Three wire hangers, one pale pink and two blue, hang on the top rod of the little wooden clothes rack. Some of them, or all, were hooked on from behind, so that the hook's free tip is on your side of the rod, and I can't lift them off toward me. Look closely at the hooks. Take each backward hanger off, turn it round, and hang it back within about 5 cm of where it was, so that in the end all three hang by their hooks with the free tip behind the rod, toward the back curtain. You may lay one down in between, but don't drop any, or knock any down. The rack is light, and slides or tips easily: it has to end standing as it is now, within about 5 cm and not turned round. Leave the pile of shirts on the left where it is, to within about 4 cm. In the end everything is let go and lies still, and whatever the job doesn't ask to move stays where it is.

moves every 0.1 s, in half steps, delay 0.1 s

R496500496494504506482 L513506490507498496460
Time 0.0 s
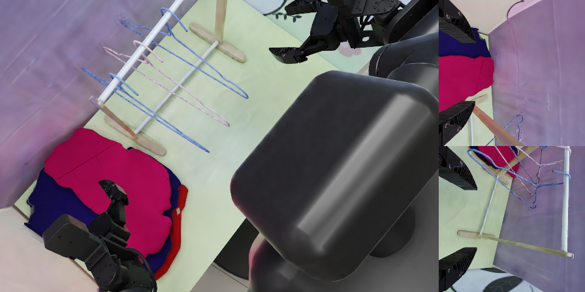C579 R531672352424559528535501594106e631630269 L426672254441559555568501573105e510658165

R492502491488510511482 L526510481517498492460
R489504486480516517484e495496483 L544522463521496485461e589432419
R485504481474518522492e497492483 L555528453526494481476e609416425
R495508489484510512500e506486494 L536526465514496486492e571446459
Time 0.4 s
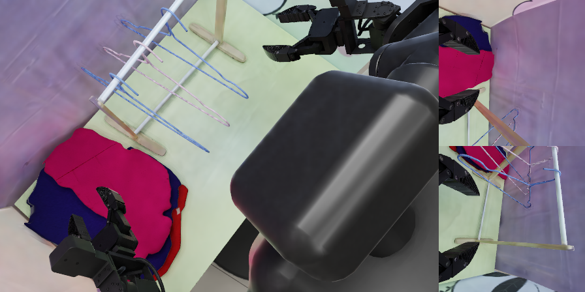C579 R529672350421554528541514590089e630630266 L431673251443554563567485573067e522651156

R493508490484510512500 L535526461513494485500
R488506481476514518500 L544514463524496479500
R492504489483510514500e507488496 L535520464514496483500e561456491
R490502490484510512500e515478505 L532516461512494483500
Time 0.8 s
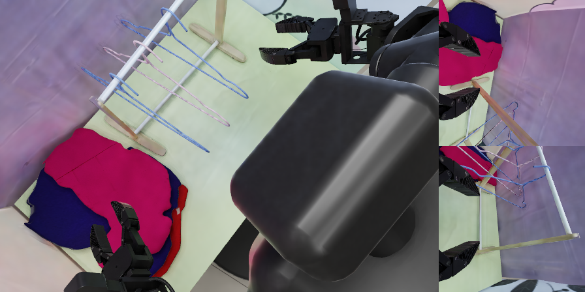C579 R527673347417549528546530583089e629630263 L440676244448551569563468571063e537640151

R490510481476512515500 L547506463522496476500
R485508479471514522500 L555508447520494469500
R485508481470516524500e500492492 L553504446516494468500
R483506480470514524500e510484502 L552496447515496466500
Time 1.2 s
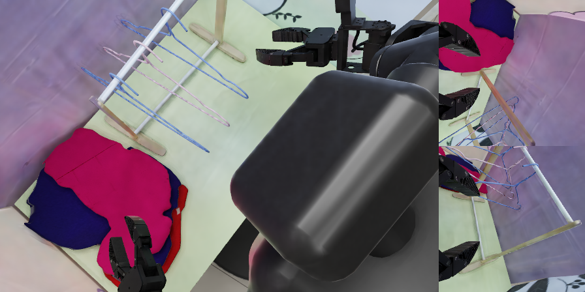C579 R524673344414543528548550572089e629628261 L449676238456549575554447566063e547630150

R486512474469510519500 L552492447510496465500
R485510476469510519500 L549484447506496466500
R483508480470512521500e506492503 L550480449503496466500e498402449
R483508480469512522500e515486513 L550480449501496466500e490382443
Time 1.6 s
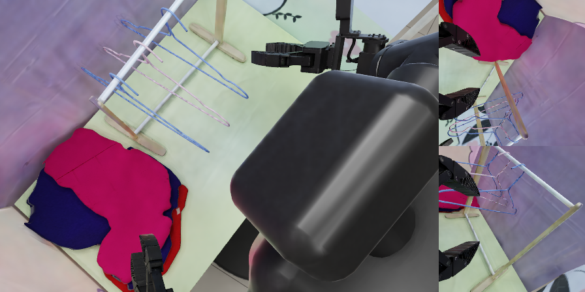C579 R520674340410535527544571555089e629627261 L460672229467551579537430561063e551619146

R484514471467508521500 L553482449499496465500
R482512473467506521500 L550476451498494466500
R481508474467508521500e508498514 L550474451496494467500e490386481
R478508474467508521500e514494523 L530486468498498480500e486416486
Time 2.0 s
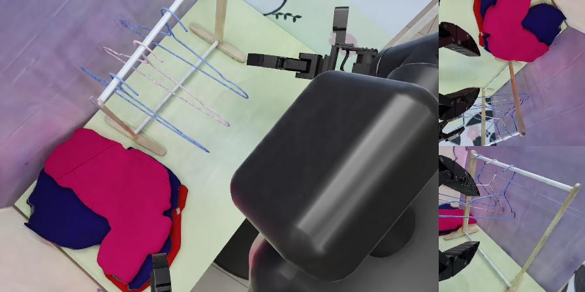C579 R517675335407526526534587535089e630627262 L471667221477556579516422560063e550599139

R477514464466504519500 L512500486496500493500
R472514463467504521500
R469512466471504519500e504508518
R478508474479502512500e514498531 Le492478494
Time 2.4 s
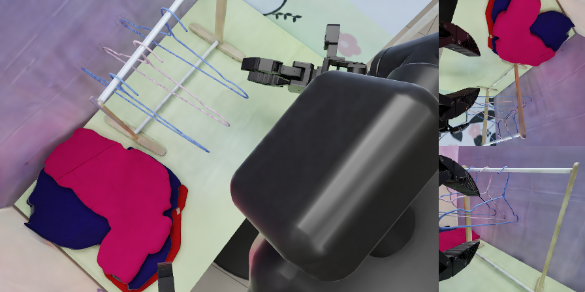C579 R512677330405518525522597512089e631627264 L473666218480559578511422562063e548590137

R482508473484498507500 Le487474493
R485508479489500505500 L506502500
R486506483490502507500e511498528
R487502487491502506500e518494538
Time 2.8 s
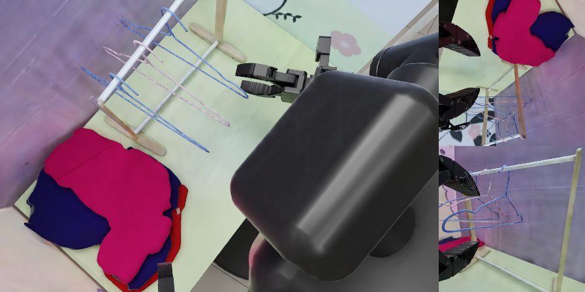C579 R509678326404515524516599502089e632628268 L473666218480559578511422562063e547587137

R489506480491498503500 Le489478494
R492504486493498504500 Le486476494
R493504490494500503500e511498528
R492502491494500503500e511496534
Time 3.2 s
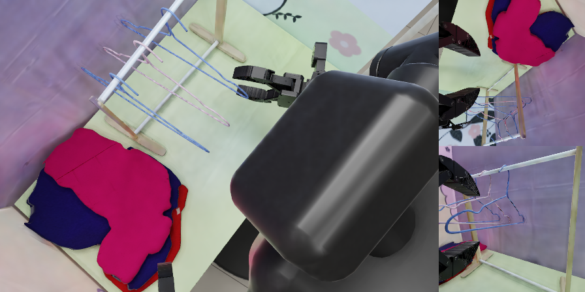C579 R507678324404513524513599497089e634627272 L473666218480559578511422562063e546585136

R492502486494498503500
R493502490
R496502496 Le487482496
Re504498513 Le489484494
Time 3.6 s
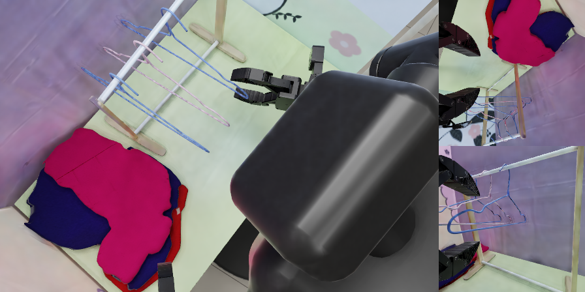C579 R506678322403512523511599494089e635627276 L473666218480559578511422562063e546584136

Re504498513
hold
hold
hold
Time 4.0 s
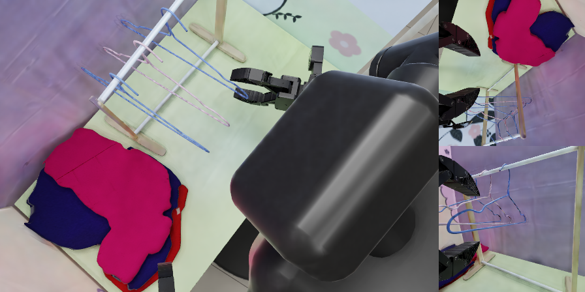C579 R505678322403512523511599495089e635627277 L473666218480559578511422562063e545583136

hold
R496502496497502503460
R493504493497502506460
R494504497497502503460
R497502500500500500460e504498518
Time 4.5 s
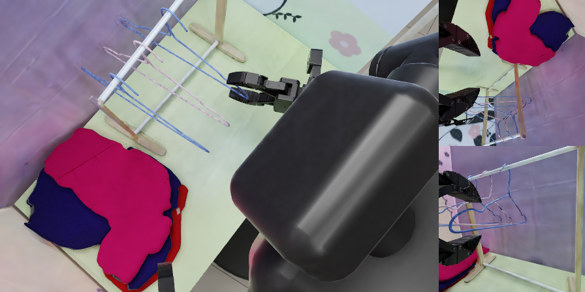C579 R505679321403511523509599493059e635628277 L473666218480559578511422562063e545582136

R500500500500500500460e508496523
R500498497500498500460
R500486500499500499460
R500476500499500499460
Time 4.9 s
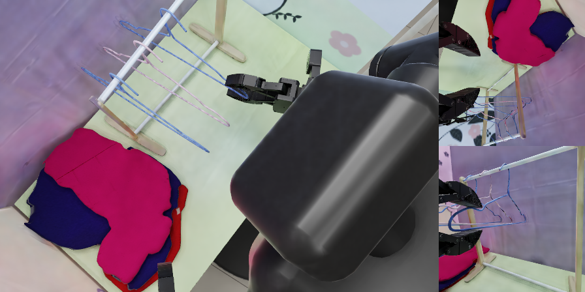C579 R505679321403511523510599492045e636627279 L473666218480559578511422562063e545582136

R501458501496500496490
R504446501494500491490
R500434503495500489490
R499434504492500486490
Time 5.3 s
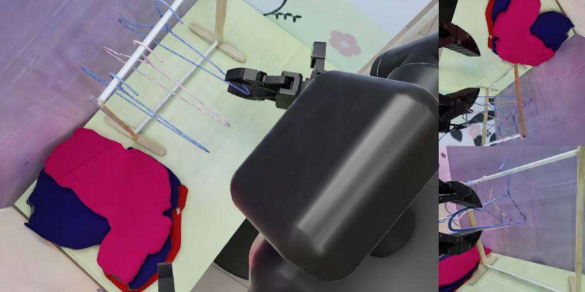C579 R505671321404517523514598489045e638622279 L473666218480559578511422562063e545582136

R497456503496500493490
R499482501
hold
hold
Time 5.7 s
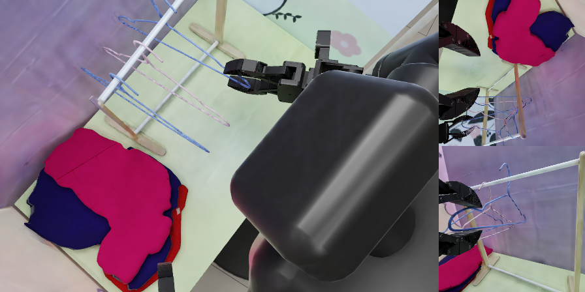C579 R504664321405521522519597486045e640617279 L473666218480559578511422562063e545582136

hold
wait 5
R496488507496500493490
R493474513493500487490
R484466518495500489490
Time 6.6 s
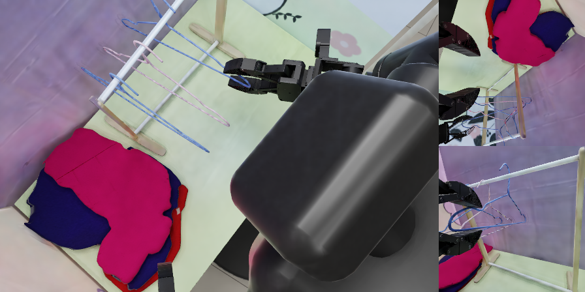C579 R504663322406526522523596483045e640617280 L473666218480559578511422562063e545582136

R480474517495500489490
R479484515495500489490
R480490514494500491490
R484504510496500493490e484534501
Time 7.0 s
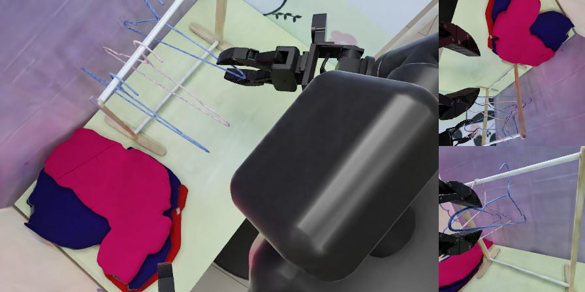C579 R501661325409536521532592478045e640620284 L473666218480559578511422562063e545582136

R489516505497498494490e485532495
R497532503
R504542499
R510558493501502504490
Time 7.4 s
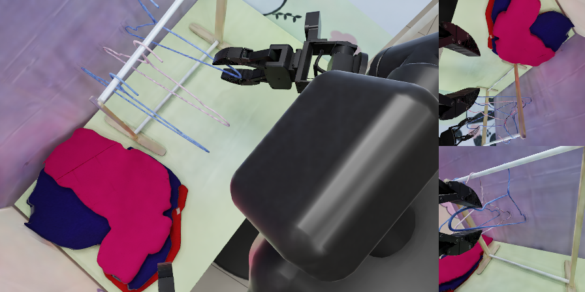C579 R500665325410539519535591477045e637625284 L473666218480559578511422562063e545582136

R514568489503502509490
R513552490
R514550492506500509490
R516554490512500519490
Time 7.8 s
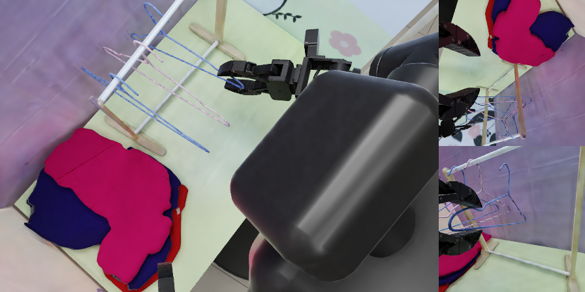C579 R502675324408534521530593480045e637626282 L473666218480559578511422562063e545582136

R517560489507500510490
R526542472504502501490
R536524460507504502490
R535524464
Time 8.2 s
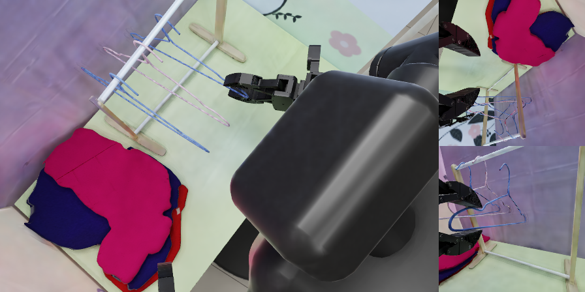C579 R506683320406525523523597487045e636625279 L473666218480559578511422562063e545582136

R539522465501504499490
R546518461507504499490e514462486
R539522465e513468499
R539520462504500499490
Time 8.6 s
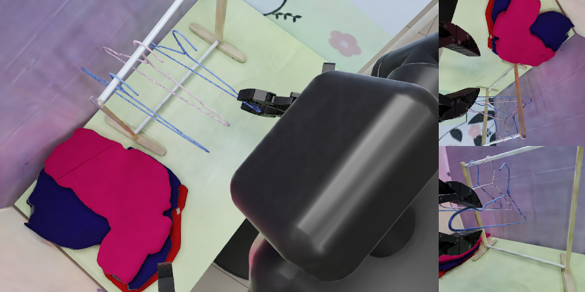C579 R514687313407525527523597490045e638619273 L473666218480559578511422562063e545582136

R547516460508500500490
R543520467
R543518470504500499490e508476503
R550514465510498502490e508476503
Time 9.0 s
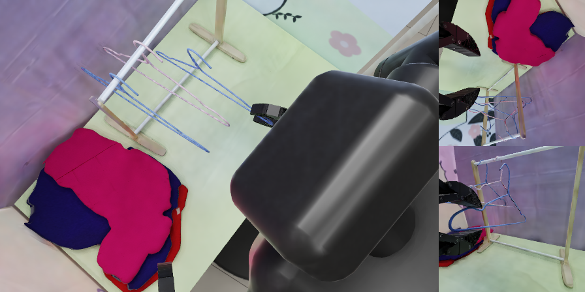C579 R522690307407523528523597495045e640614271 L473666218480559578511422562063e545582136

R542518465
R544518468504498499490
R553514466508498500490
R544518471
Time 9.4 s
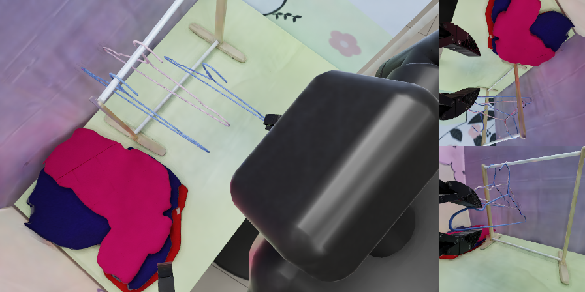C579 R531692300406520527521598501045e641610271 L473666218480559578511422562063e545582136

R543516470506500497490e503490503
R550514465511498500490e503492503
R542516465506496500490
R542518468507496499490
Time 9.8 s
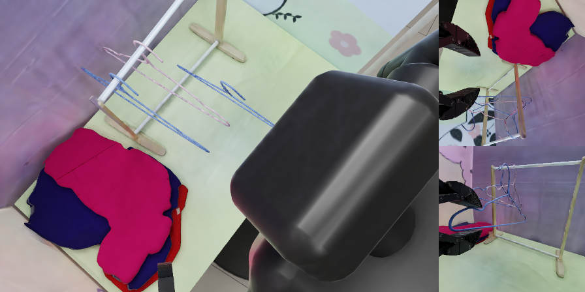C579 R540695294406519527521597507045e641607270 L473666218480559578511422562063e545582136

R549516464511496500490
R540518470506498497490
R535522464510494496490e497506500
R535524452517490497490e496516499
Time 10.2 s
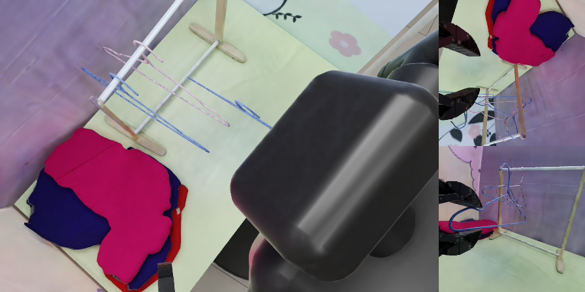C579 R548697288405518525522597514045e641607268 L473666218480559578511422562063e545582136

R528522459511492497490
R498524460514486495490
R475528451523478492490
R456526454526476495490
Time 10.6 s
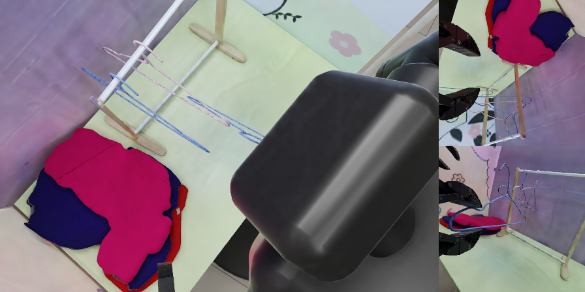C579 R551702278403518517522593528045e640611268 L473666218480559578511422562063e545582136

R443520461525478498490e488544511
R455510479517486500490e494534520
R452502477514484503490
R442502472520480503490
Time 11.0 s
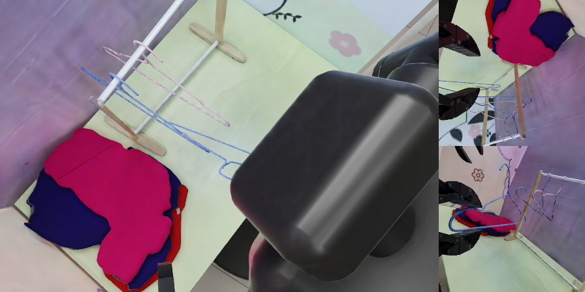C579 R542706271402518506519587545045e638618269 L473666218480559578511422562063e545582136

R451500484515486505490
R449498488515488505490
R438496479518484505490e488536520
R448494486514488506490e491532522
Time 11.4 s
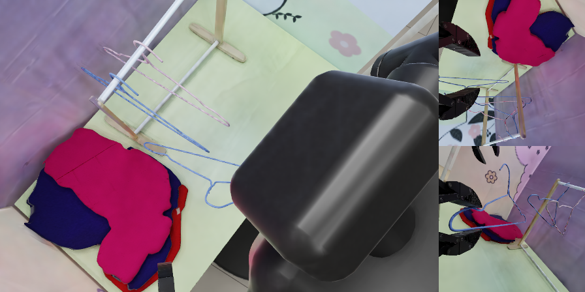C579 R532706266402517496511581558045e636623270 L473666218480559578511422562063e545582136

R447490485515486507490
R438492479518482507490
R448490486513488507490
R446492488513488507490
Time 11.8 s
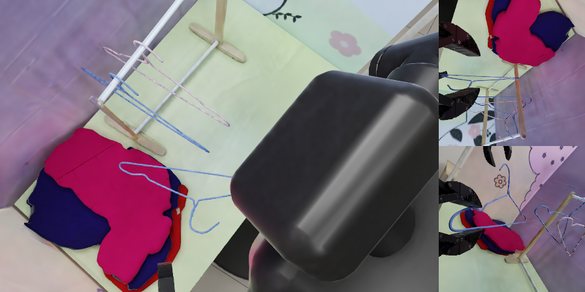C579 R521705262402513487501574567045e633629274 L473666218480559578511422562063e545582136

R438492479518484507490
R446490491514488509490
R446490491513490510490e480536522
R444492482514486509490e476540524
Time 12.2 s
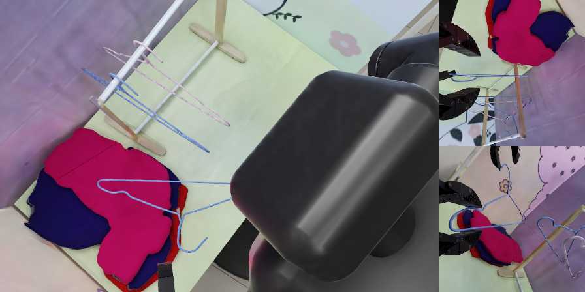C579 R512704258403511478491567574045e630635276 L473666218480559578511422562063e545582136

R447488485514488509490
R462478481508494506490
R472466471504496504490
R481460469e504496504
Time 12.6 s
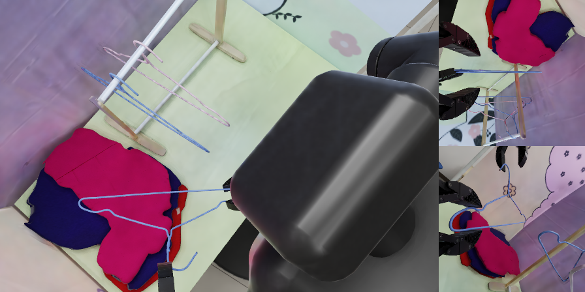C579 R503701254404509472482560578045e627640278 L473666218480559578511422562063e545582136

R491462473e508492503
R496478482
R499492493
hold
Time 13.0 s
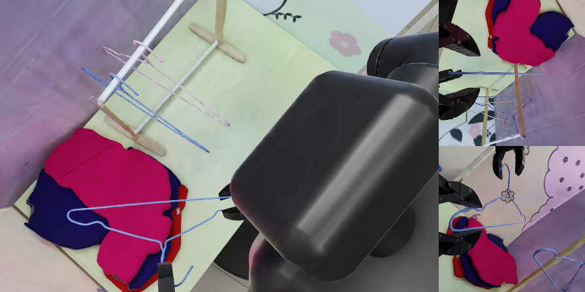C579 R502695250405508471481559578045e628638278 L473666218480559578511422562063e545582136

hold
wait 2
L499500499500500500460
L499500499500500500460
L499498499500500500460
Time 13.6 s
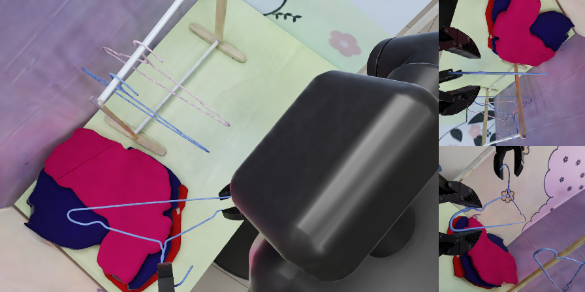C579 R502695250404508471481559578045e628638278 L473666218480559578511422562045e545582135

L499498499500500500464
L500500500500500500475e493488498
L500500500500500500488e493488498
hold
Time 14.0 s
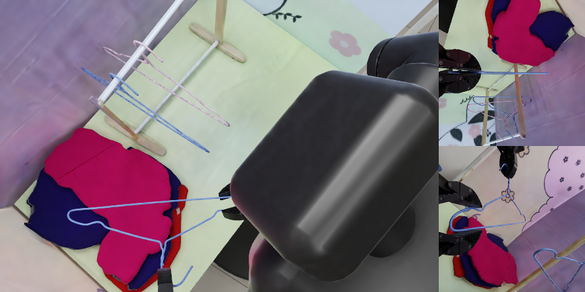C579 R501695250404508471481559578045e628638278 L473666218480559578511422562004e544582135

hold
hold
R497500500500500500540
R497500500500500500540 L500500500500502503497
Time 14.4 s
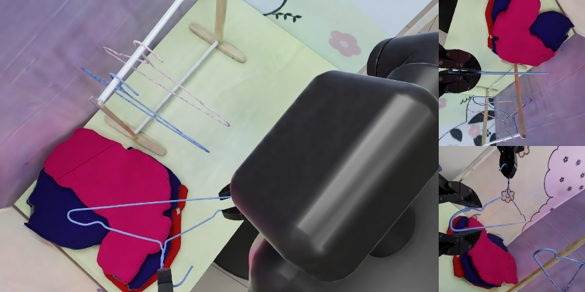C579 R501695250404508471481559578046e628638278 L473666218480559578511422562004e544581135

R497500497499500499540 L500500500495516521497
R497500497499500499540 L500498500492528538497
R497500497499500501527 L497496503486544561497e538514525
R497500497499500501518 L499496504482556576497e543506530
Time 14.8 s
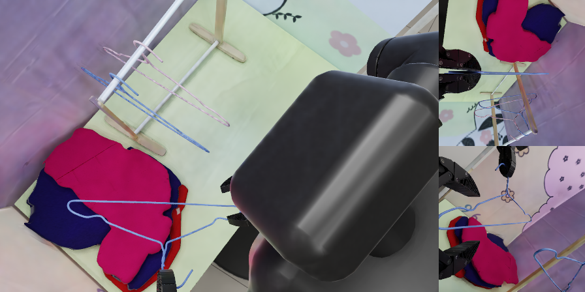C579 R501695250404508472482560578092e628639278 L473666217480559578536430562004e548583137

R499502496500500500508e497506514 L503494509480564586497
R499502496e498506516 L504496507479568590497
R500502494 L506496509479574596497
R499502496499498499500 L508498509476578599497e496496496
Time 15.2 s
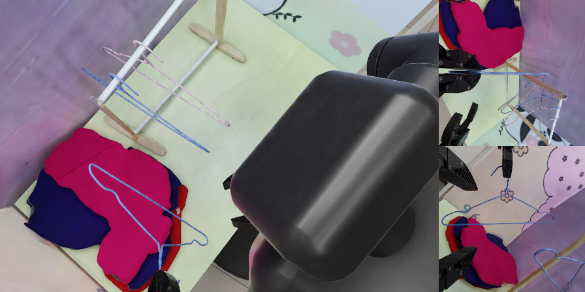C579 R500695249404507472482560578105e627640279 L472666217479559578586474543004e555585143

R499502496 L511504506476578599497e476498478
R497500497 L517506503476576593497
R497502497 L507506499477568586497
R497502497 L496502499479564587497e475532480
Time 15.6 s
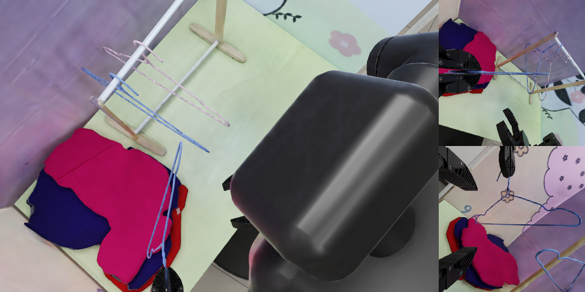C579 R500696249404508471482561577105e627640280 L474666218481559578590543490004e553588141

R499502496 L494500497479564587497e475530480
R499502496499500501500 L501502496477566583497
R499502496 L494500497480558580497
R497502497e497506511 L490498498482552576497
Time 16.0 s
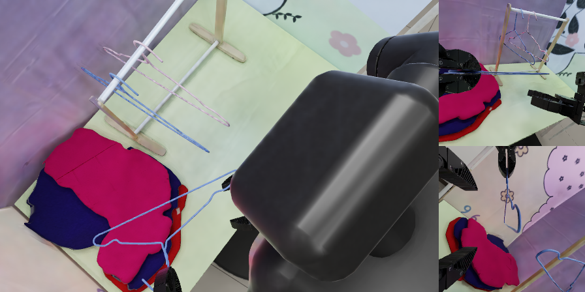C579 R500696248404507472482561577105e626640280 L475666218482559579535579449004e551596139

R497500497499498499500e498504513 L489496500486540558497e507542513
R499502496 L490494501491530542497e500520506
L500498500494516523497
L499498501498504507497
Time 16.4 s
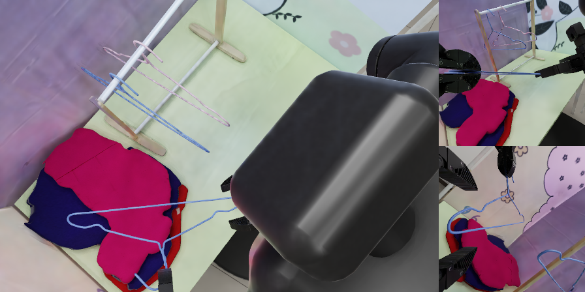C579 R499696248405507471482562576105e626641281 L473666218481559579490579439004e552606142

hold
hold
hold
hold
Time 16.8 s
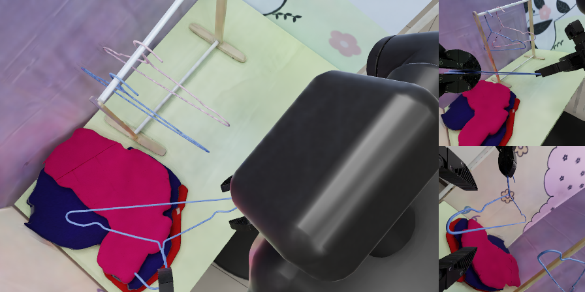C579 R499696248405507471481562576105e626641281 L473666218480558579489578439004e553607143

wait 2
R500500500500500500460
R500500500500500500460
R500500500500500500460
R500500500500500500460
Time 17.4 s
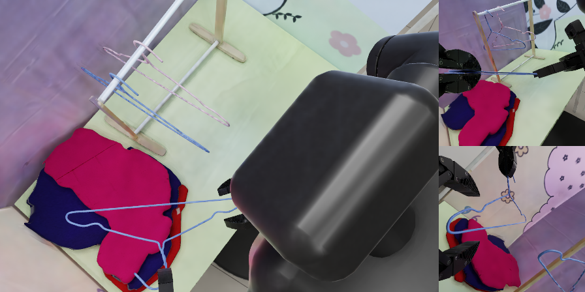C579 R499696248405507471481562576079e626641281 L473666218480559579489578439004e553607143

R500500500500500500460
R500500500500500500460
R501498499500500500460
R500496497499500501460
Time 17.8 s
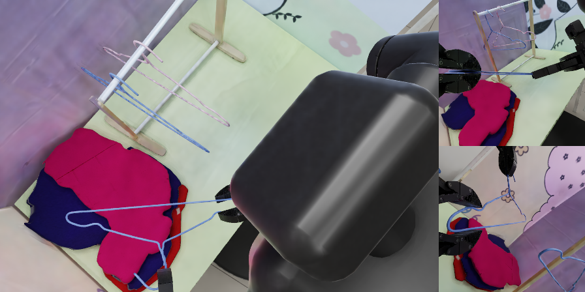C579 R499697248405508471482562577045e626641281 L473666218480559579489578439004e553607143

R500496497499500501460
R500496497500500500460
hold
hold
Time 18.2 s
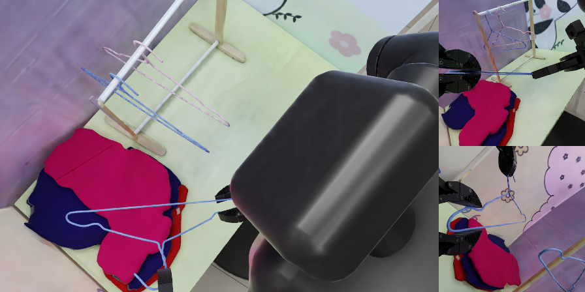C579 R499696248405508471482562577045e626641281 L473666218480559579489578439004e553607143

hold
hold
L500500500500500500540
L501500499500500500540
L501500499500500500540
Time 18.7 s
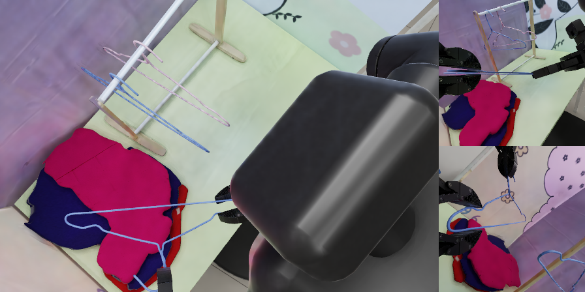C579 R499696247405507471481562576045e626641280 L473666218480559579489578439019e553606143

R503506506 L500500500500500500534e495474489
R513518513497504497490 L500500500500500500522e493468487
R521530519494506494490 L506502500499502499513
R535542522492508491490 L500500500500500500505
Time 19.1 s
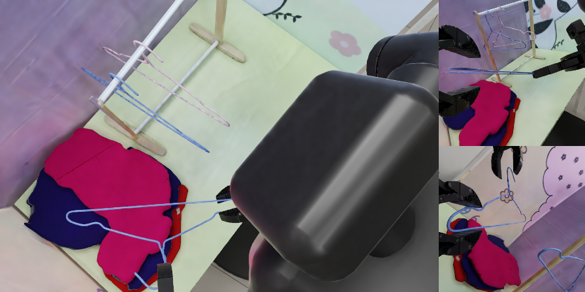C579 R500697248404508472483563576045e626640280 L473666218480559579489578439059e552603141

R546546525489510491490
R559546518487510490490 Le492468489
R563538514487508490490 Le490462487
R571524510486502491490 L506502500
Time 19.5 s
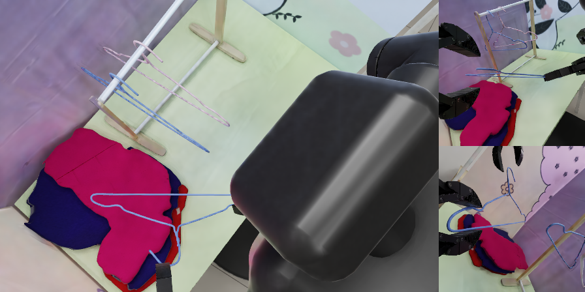C579 R510705252403511477491570571045e628638280 L473666218480558579488578439062e552601141

R573514510486500491490
R575504508486500491490
R575496506483500491490 Le489468488
R573490510480504491490 Le487464487
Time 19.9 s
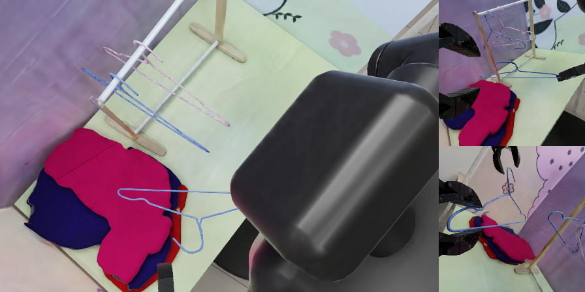C579 R524706254404514477496578562045e633632282 L473666218480558579489578439062e551599140

R572488511479510490490 L504502499
R569490517476520490490
R565490524475526491490
R560492531476528493490 Le489472491
